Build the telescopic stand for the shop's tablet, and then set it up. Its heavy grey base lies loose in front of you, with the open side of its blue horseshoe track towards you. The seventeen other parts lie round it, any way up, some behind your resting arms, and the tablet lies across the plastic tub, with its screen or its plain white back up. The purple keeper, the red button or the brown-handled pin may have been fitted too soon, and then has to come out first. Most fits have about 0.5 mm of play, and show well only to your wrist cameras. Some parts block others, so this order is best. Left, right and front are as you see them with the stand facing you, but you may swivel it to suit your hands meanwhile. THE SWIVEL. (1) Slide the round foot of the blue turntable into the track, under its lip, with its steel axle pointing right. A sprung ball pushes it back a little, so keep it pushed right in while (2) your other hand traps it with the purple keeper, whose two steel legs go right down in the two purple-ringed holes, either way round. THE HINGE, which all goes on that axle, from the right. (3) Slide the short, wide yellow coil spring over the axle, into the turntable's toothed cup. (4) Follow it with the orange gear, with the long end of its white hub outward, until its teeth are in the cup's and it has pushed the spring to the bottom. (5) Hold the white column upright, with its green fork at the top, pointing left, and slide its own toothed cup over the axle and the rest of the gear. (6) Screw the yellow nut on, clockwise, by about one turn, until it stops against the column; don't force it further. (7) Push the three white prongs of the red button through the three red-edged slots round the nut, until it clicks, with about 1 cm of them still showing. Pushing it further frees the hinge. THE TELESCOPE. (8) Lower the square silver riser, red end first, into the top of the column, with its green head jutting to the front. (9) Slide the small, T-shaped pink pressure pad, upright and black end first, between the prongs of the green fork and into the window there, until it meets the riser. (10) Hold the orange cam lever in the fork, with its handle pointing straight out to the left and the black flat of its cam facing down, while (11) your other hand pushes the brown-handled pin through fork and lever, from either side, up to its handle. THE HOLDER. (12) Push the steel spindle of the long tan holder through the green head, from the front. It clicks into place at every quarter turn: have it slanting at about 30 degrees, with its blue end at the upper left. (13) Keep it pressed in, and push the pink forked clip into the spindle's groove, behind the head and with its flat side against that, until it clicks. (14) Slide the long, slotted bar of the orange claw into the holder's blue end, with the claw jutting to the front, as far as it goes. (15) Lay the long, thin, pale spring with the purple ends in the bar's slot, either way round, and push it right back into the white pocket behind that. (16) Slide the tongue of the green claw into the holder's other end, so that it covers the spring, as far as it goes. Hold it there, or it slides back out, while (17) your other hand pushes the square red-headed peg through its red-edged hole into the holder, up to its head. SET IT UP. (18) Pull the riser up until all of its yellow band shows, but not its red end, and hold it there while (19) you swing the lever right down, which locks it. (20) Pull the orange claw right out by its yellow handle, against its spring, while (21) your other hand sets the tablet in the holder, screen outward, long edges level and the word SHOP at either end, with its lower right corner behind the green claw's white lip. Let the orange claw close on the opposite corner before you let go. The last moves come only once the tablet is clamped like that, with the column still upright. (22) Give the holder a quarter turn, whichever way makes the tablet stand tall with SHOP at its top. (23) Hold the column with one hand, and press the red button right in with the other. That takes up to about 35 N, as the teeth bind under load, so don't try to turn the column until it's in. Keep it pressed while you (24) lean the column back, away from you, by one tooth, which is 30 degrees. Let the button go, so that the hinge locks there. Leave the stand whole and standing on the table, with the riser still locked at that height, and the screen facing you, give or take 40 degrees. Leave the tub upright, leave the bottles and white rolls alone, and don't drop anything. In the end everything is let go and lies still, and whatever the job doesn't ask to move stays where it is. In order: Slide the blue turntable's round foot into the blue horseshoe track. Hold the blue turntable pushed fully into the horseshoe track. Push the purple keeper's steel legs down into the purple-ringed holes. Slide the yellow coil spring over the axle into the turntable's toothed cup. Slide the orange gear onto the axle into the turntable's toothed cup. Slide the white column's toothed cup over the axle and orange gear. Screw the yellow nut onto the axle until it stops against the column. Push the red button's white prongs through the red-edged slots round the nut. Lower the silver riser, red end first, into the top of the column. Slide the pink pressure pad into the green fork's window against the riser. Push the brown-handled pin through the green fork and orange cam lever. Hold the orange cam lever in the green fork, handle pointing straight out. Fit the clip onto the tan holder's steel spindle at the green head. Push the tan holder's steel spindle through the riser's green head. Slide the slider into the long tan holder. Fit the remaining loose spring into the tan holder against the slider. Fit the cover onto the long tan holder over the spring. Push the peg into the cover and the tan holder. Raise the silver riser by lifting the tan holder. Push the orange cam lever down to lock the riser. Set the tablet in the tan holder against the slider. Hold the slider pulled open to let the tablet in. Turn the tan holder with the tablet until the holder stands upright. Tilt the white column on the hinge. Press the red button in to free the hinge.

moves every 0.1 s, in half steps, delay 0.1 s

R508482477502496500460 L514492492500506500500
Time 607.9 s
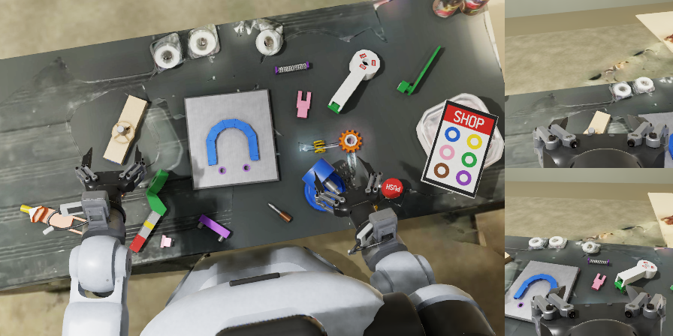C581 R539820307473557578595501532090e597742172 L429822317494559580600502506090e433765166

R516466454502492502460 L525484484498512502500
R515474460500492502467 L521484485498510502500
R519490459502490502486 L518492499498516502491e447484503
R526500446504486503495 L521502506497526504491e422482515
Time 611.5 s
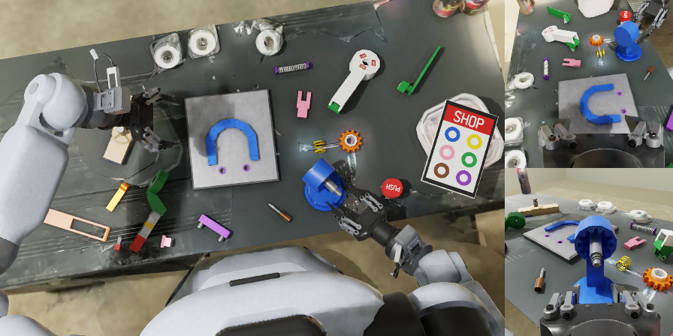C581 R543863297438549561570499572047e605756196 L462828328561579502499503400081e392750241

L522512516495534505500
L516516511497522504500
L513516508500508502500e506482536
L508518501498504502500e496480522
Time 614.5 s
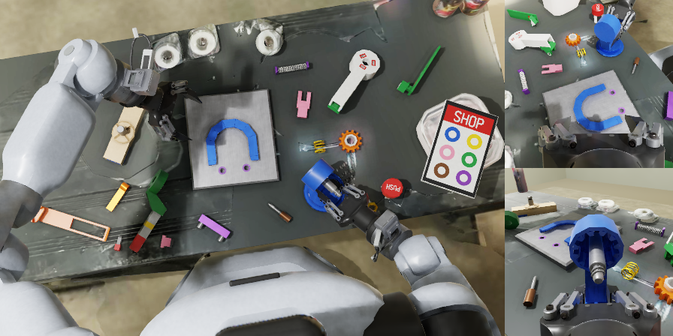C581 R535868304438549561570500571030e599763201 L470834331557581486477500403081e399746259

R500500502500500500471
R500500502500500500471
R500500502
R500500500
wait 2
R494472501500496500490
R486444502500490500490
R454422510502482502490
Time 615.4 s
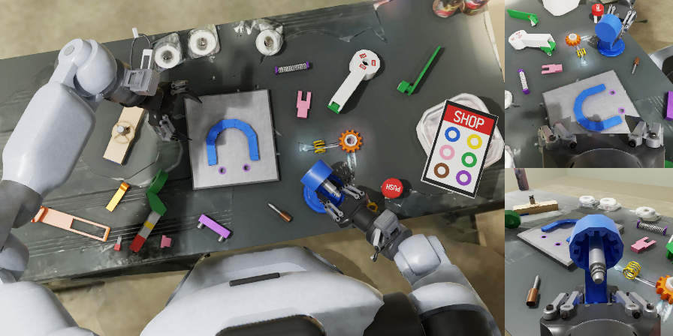C581 R534866303437551559568501573030e600763201 L470834331557581486477500403081e399746259

R425414522504478503490
R416426518506478503490
R422442515506480503490
R429454512504482503490
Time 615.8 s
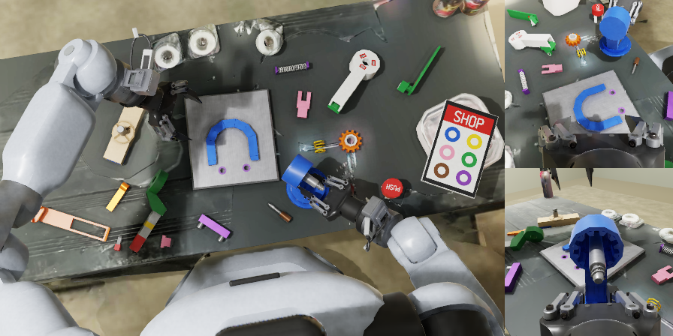C581 R520854304429551548556501583030e604761204 L470834331557581486477500403081e399746259

R455464513504488503490
R451472514504488503490
R439482512502484500490
R421474513502482502490
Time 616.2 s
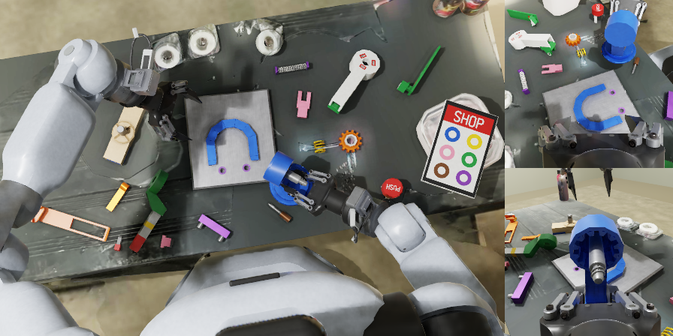C581 R510851305425552541548501588030e603763208 L470834331557581486477500403081e399746259

R447476511503490505490
R449488512503490505490
R437504510502484502490
R425504512502482502490
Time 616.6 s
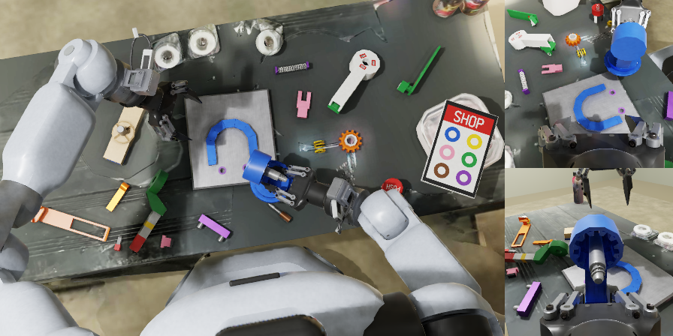C581 R498850306421551533539501592030e599767215 L470834331557581486477500403081e399746259

R431508513502484502490
R441514510502486502490
R452510510502490502490
R464510510502492502490
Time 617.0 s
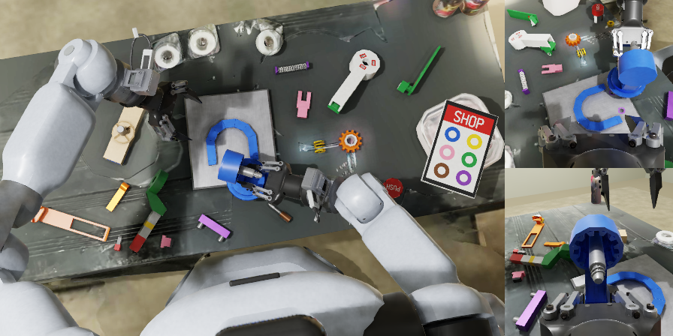C581 R487854307418551525530501595030e593772223 L470834331557581486477500403081e399746259

R470510507502492502490
R474508508502494500490
R483502507
R487500506
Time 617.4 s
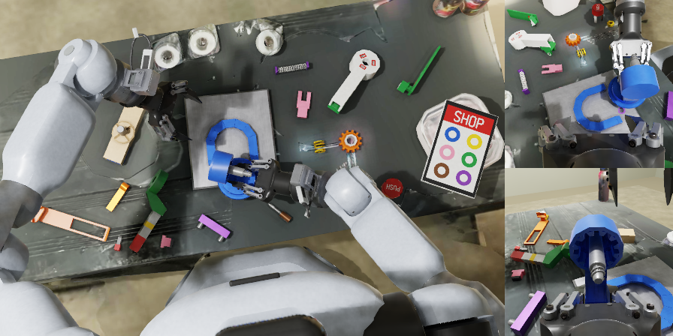C581 R483857307417552522526501596030e590774227 L470834331557581486477500403081e399746259

R493504505502498502490
R493504505
R493506507502496502490
R491506507
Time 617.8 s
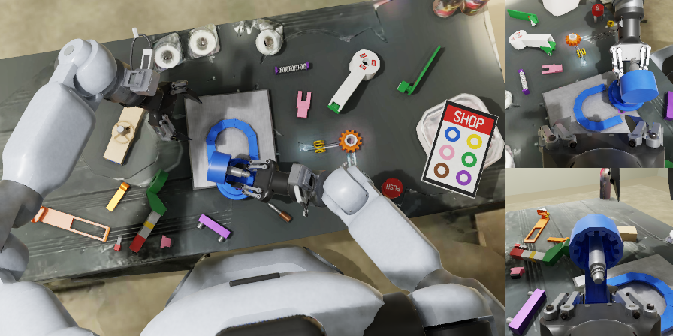C581 R482860307417552521525501597030e589775228 L470834331557581486477500403081e399746259

R493500507
R495494505
R495492505
R493490505
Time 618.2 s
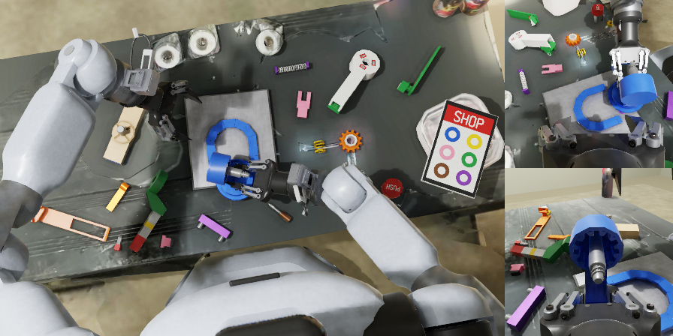C581 R482862307417552520524501597030e588776230 L470834331557581486477500403081e399746259

R493490507
R493488507
R495488507
R495490505
R495490505
R495488507
R495490507
R495490505
R495490505
R495488505
R494496509
R496506513503502505490
R495506519
R496504522
R496500526
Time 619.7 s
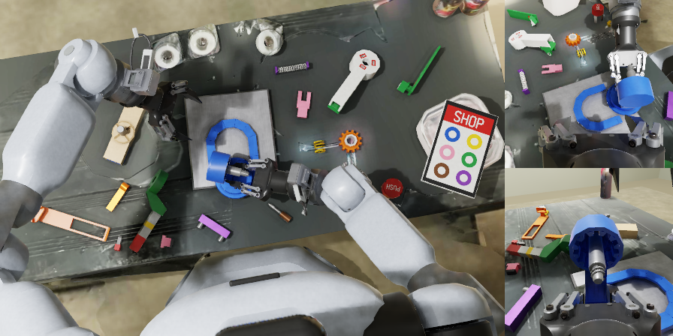C581 R481863310416550521525500597030e586776232 L470834331557581486477500403081e399746259

R498500526
R498498536
R497498544
R497500550
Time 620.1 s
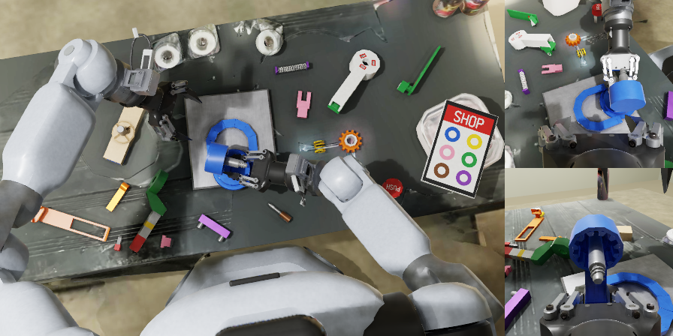C581 R480863315416550521524500597030e584777235 L470834331557581486477500403081e399746259

R497500550
R498500538
R497498530
R497498528e499496528
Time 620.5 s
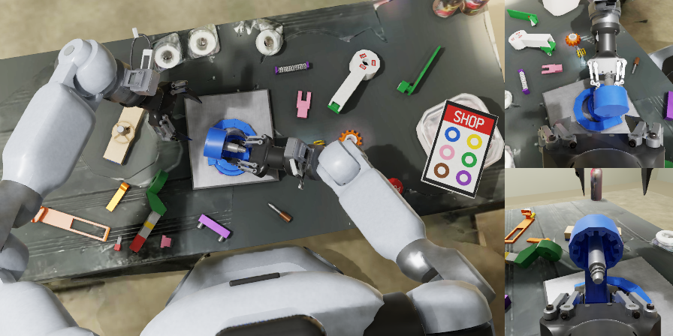C581 R480863322416550521524500597030e581777241 L470834331557581486477500403081e399746259

R497498532e499496532
R499500520
R500500514
R500500514
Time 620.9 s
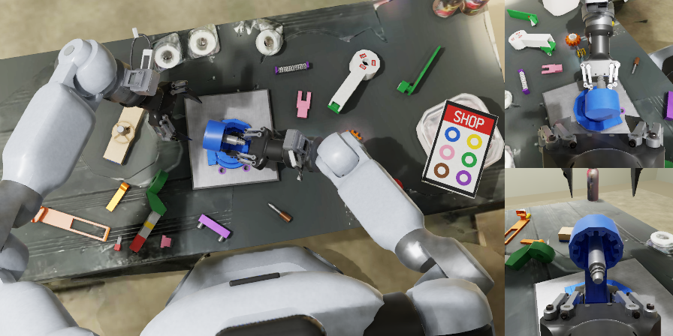C581 R480863326416550521525500597030e580777246 L470834331557581486477500403081e399746259

R499498516
R499498518
R499500520
R498500524
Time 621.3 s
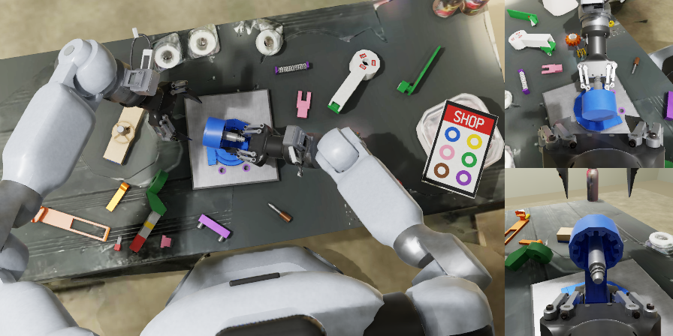C581 R479863328416550520523501597030e580777247 L470834331557581486477500403081e399746259

R499500520
R500500500500500500490
R500500500
R501500492
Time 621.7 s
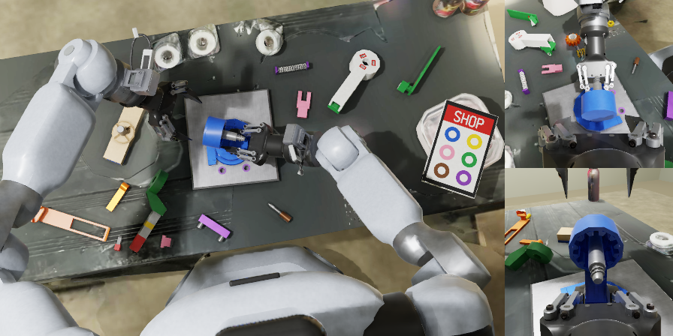C581 R479863328416550520523501597030e580777248 L470834331557581486477500403081e399746259

R501500492
R501500494
R501500496
hold
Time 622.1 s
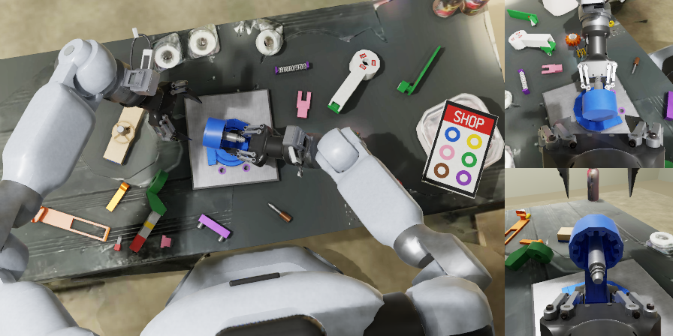C581 R479863327416550520524501597030e580777247 L470834331557581486477500403081e399746259

R500500500
R499500504
R500498510
R500500512500502500490
R499500516
R499500518
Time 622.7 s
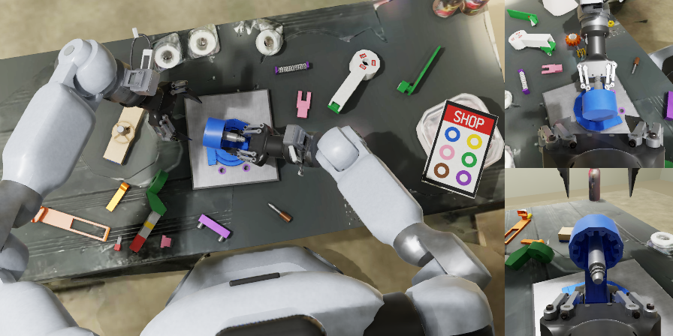C581 R479863327415550519523501597030e580777248 L470834331557581486477500403081e399746259

R499500518
R499500518
R499500516
R499500516
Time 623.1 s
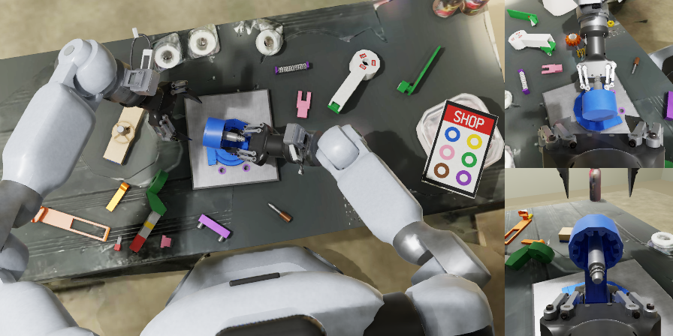C581 R479863327415550518522501598030e579777248 L470834331557581486477500403081e399746259

R499500516
R499500516
R499500516
R499500516
R499500516
R499500516
R499500516
R499500516
R499500516
R499500516
R499500516
R499500516
R499500516
R499500516
R499500516
R499500516
R499500516
R499500516
R499500516
R499500516
R499500516
R499500516
R499500516
R499500516
R499500516
R499500516
R499500516
R499500516
R499500516
R499500516
R499500516
R499500516
R499500516
R499500516
R499500516
R499500516
R499500516
R499500516
R499500516
R499498516
R501494516502506500490
R501492516502506500490
R501492516502506500490
R501492516
R501492516
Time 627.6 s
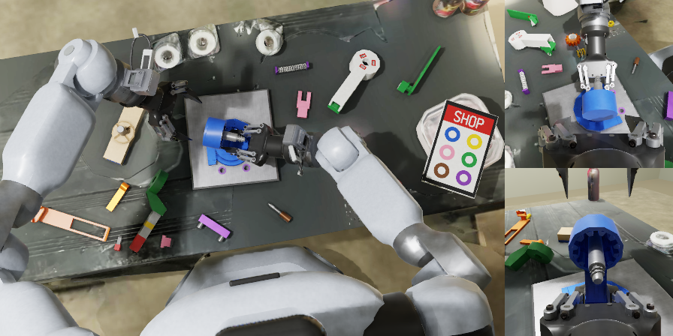C581 R479863327416550520523501597030e580777247 L470834331557581486477500403081e399746259

R501492516
R501492516
R501492516
R501492516
R501492516
R501492516
R501492516
R501492516
R501492516
R501492516
R501492516
R501492516502508500490
R503492519502512500490
R503492519502512500490
R503494521502512500490
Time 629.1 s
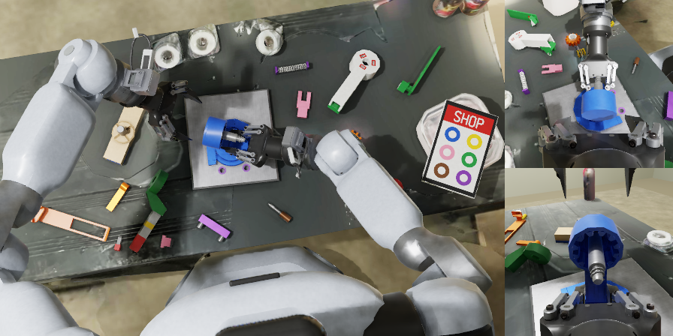C581 R479863328417551523528501596030e580777245 L470834331557581486477500403081e399746259

R503494521504514501490
R505494521504514501490
R503494519502506500490e507496507
R501494518502498500490e508494522
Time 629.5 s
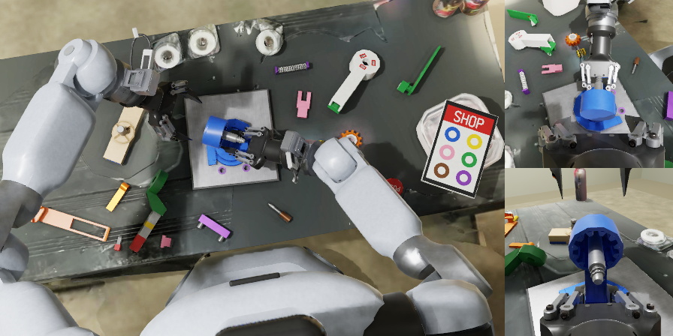C581 R480863328418550528533501594030e580778243 L470834331557581486477500403081e399746259

R501494516502494500490
R502494514502494500490
R502494514502492500490
R500494512502492500490
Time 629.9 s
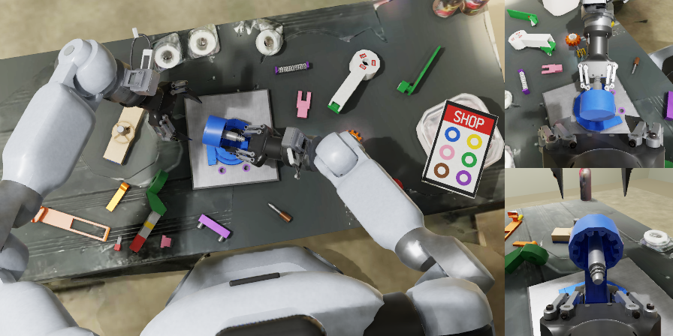C581 R479863328417550523527501596030e581777247 L470834331557581486477500403081e399746259

R500494514
R500494514
R500494514
R500494514
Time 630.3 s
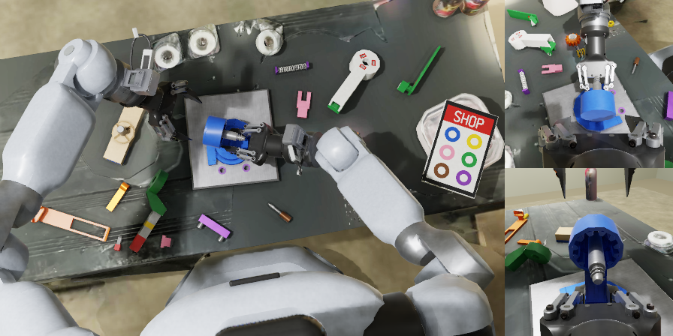C581 R479863328416550521524501597030e581777248 L470834331557581486477500403081e400747259

R500494514
R500494514
R502494514
R502494514
R500494514
R500494514
R502494514
R502494514
R500494514
R500494514 L513520496500502502500
R500494514 L524538492
R502494514 L533542487
R502494514 L527542486
R500494514 L522534492
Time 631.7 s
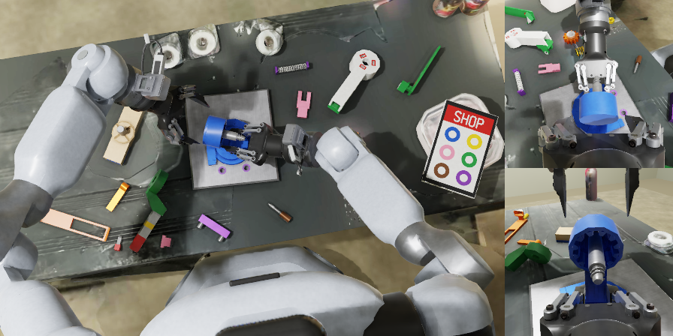C581 R479863328416550521524501597030e581777248 L474840330556582486476500403081e402748260

R500494514 L518528491
R502494514 L515524494
R502494514 L515526494
R500494514 L511516496500500500460e505498507
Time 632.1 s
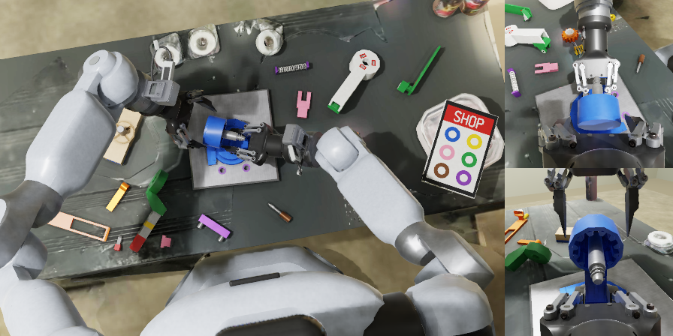C581 R479863328416550521524501597030e581777248 L477845329556582486476500403081e405750260

R500494514 L505508495500500500460e499494504
R502494514 L498502500500502500460
R502494514 L498500502500500500460
R502494514 L498500502500500502460
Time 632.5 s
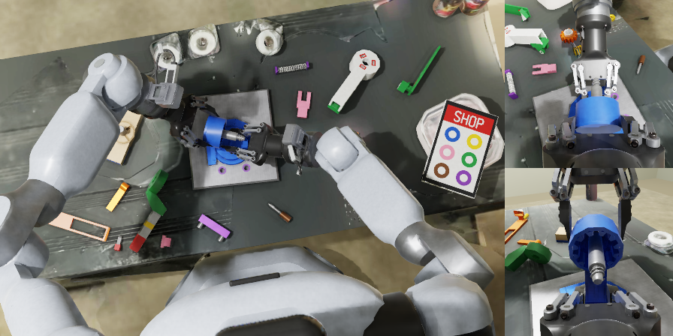C581 R479863328416550521524501597030e581777248 L479847328557581486476500403064e405750261

R502494514 L498500502502500502460
R502494514 L497498506
R502494514 L498498510
R501496506e509496506 L498496514
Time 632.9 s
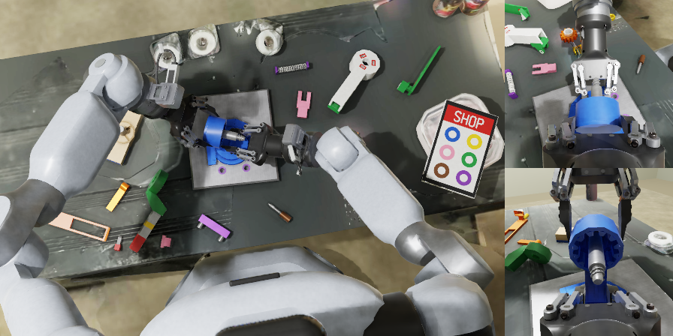C581 R479863328416550521524501597030e581776248 L479847328556582486476500403064e405750261

R501498496e512496500 L495496517
R501498496502500500514 L495496517
R500498498502500500512 L495496515
R502498498502500500510 L495496515
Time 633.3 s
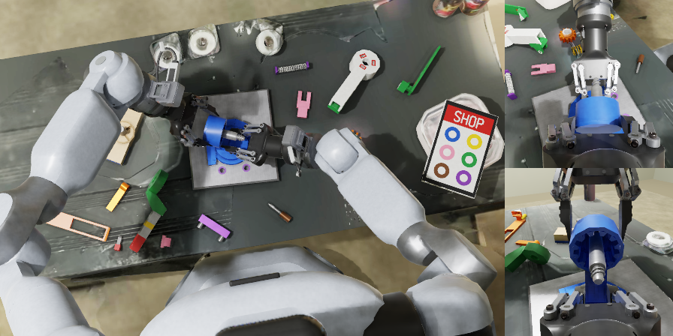C581 R479863329416550522526500597038e582776249 L479847328556581484475499403064e406750262

L495496515
R503502496 L495496515
L495496515
L495496515
R513496496 L495496515
R523492494 L495496515
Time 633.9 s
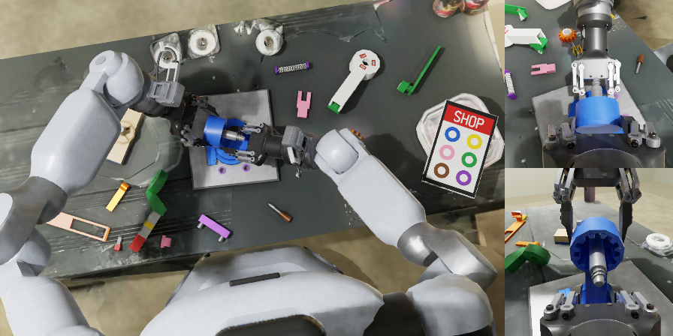C581 R479862328416550523526499597040e582776248 L479847328556581484475499403064e406750262

R525490494 L495496515
R515492496 L495496515
R509492497 L495496515
R511492498 L495496515
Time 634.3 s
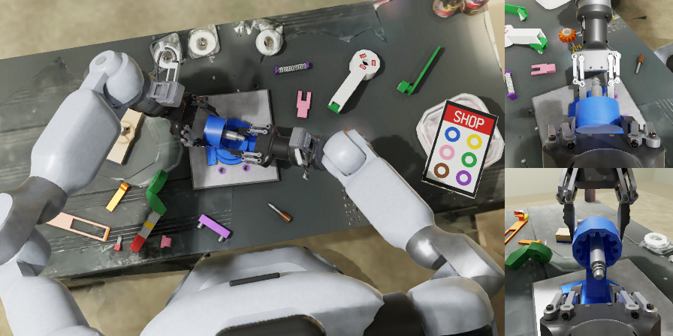C581 R483861327416550522525499597040e586775247 L479847328556581484475499403064e406750262

R515492496 L495496515
R517494497 L495496515
R515494496 L495496515
R511494498 L495496515
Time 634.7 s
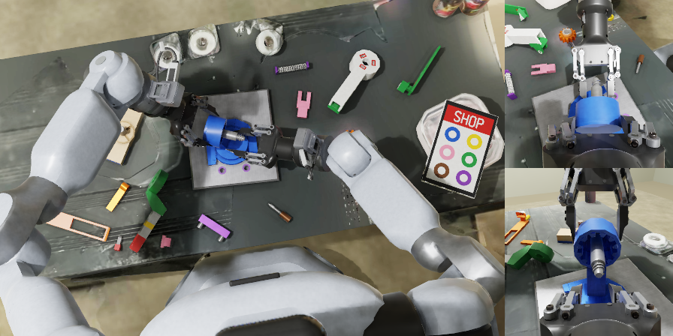C581 R485859327416550522525499597040e588774245 L479847328556581484475499403064e406750262

R506496499 L495496515
L495496515
L495496515
L495496515
L495496515
L495496515
L495496515
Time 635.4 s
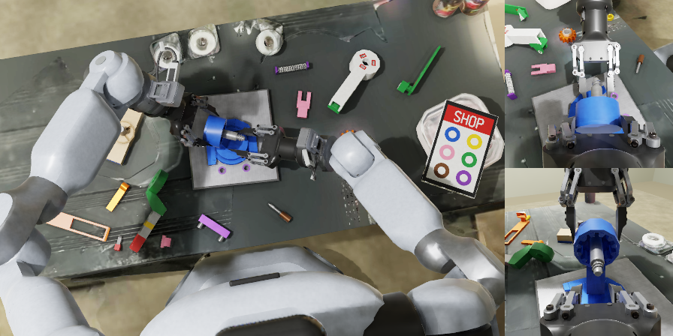C581 R486859326416550522526499597040e589774245 L479847328556581484475499403064e406750262

L495496515
L495496515
L495496515
L495496515
L495496515
L495496515
R518490487500494500540 L495496515
R539478474500488498540 L495496515
R543480465501480494539 L495496515
R526482456503474494520 L495496515
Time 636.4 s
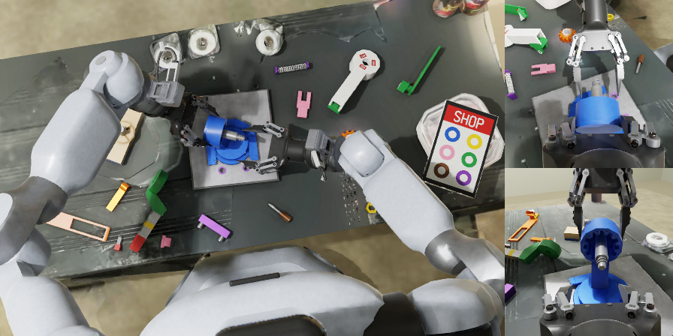C581 R491857323416551517520500598075e594772245 L479847328556581484475499403064e406750262

R519486448505468495509 L495496515
R520488443503464492500 L495496515
R522488445503464492500 L495496515
R520486445505462493500 L495496515
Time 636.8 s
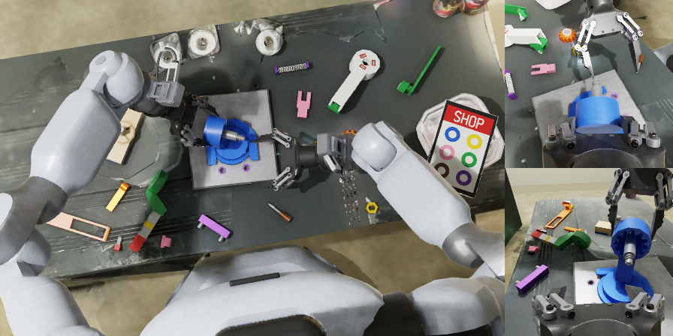C581 R497854312416555499497498600089e600768247 L479847328556581484475499403064e406750262

R520490441505462493500 L495496515
R518490440505462493500 L495496515
R515492438503464492500 L495496515
R512492439503464492500 L495496515
